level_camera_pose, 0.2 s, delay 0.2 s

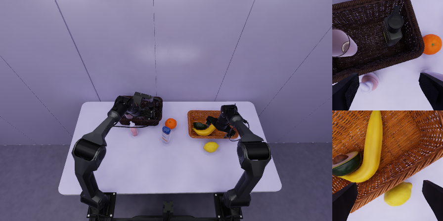R 312 936 500, 0 100 9, 82 5 -58, 99. L -123 867 558, 14 93 33, 95 -3 -31, 91. Camera 1057, 2 83 56, 100 -2 0
R578734375500600509582505442099 L469717390514593533595497469091

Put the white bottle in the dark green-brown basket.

R575730365498598518590509457100 L481713376525589538586497449092
